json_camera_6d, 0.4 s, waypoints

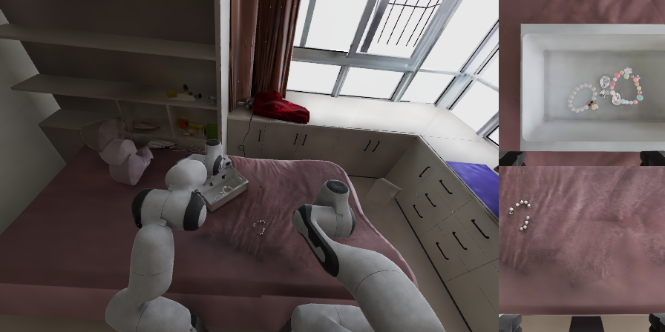R 269 256 874, -4 68 73, 100 7 0, 78. L -186 85 1211, -3 71 70, 76 -44 48, 74. Camera 1148, 3 -71 -71
{"right": {"position": [0.269, 0.256, 0.874], "rotation": [0.051, -0.731, 0.680, 0.998, 0.067, -0.003], "gripper": 0.078}, "left": {"position": [-0.186, 0.085, 1.211], "rotation": [-0.650, -0.549, 0.525, 0.759, -0.442, 0.478], "gripper": 0.074}}

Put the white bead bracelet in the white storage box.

{"done": true}
